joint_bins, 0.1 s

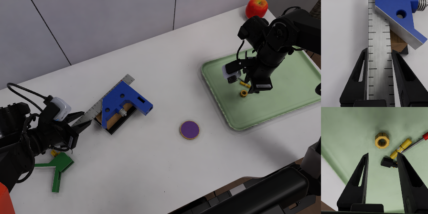R joints 4 111 -86 63 0 -66, 307 -304 62, 0 0 -100, 94 -34 0, 35. L joints -4 109 -63 6 -46 47, 395 188 86, 36 -74 -57, -90 -43 -1, 30. Camera 91 90 687, 38 -17 -91, -40 -92 0

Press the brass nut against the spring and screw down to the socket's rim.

128 128 129 128 128 128 97 128 128 128 128 128 128 39
